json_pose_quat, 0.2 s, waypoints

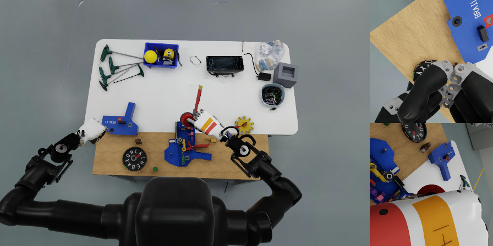R 402 -39 254, 9 75 -66, 44 56 70, 18, tips -40 130 183, -44 172 202, -46 125 145, -65 132 133, -87 137 128. L 339 372 186, -10 -18 -98, 87 -50 0, 0, tips 37 119 195, 39 156 206, 41 119 149, 61 124 139, 84 127 136. Camera 79 -25 1306, 29 1 -96, 4 -100 0
{"right": {"position": [0.402, -0.039, 0.254], "rotation": [0.055, -0.224, -0.882, -0.411], "gripper": 0.018, "thumb": [-0.040, 0.130, 0.183], "index": [-0.044, 0.172, 0.202], "middle": [-0.046, 0.125, 0.145], "ring": [-0.065, 0.132, 0.133], "little": [-0.087, 0.137, 0.128]}, "left": {"position": [0.339, 0.372, 0.186], "rotation": [0.055, 0.860, 0.499, -0.090], "gripper": 0.000, "thumb": [0.037, 0.119, 0.195], "index": [0.039, 0.156, 0.206], "middle": [0.041, 0.119, 0.149], "ring": [0.061, 0.124, 0.139], "little": [0.084, 0.127, 0.136]}}

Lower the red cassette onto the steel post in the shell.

{"right": {"position": [0.398, -0.004, 0.246], "rotation": [0.093, -0.249, -0.872, -0.412], "gripper": 0.000, "index": [-0.044, 0.171, 0.202]}, "left": {"thumb": [0.037, 0.118, 0.195]}}
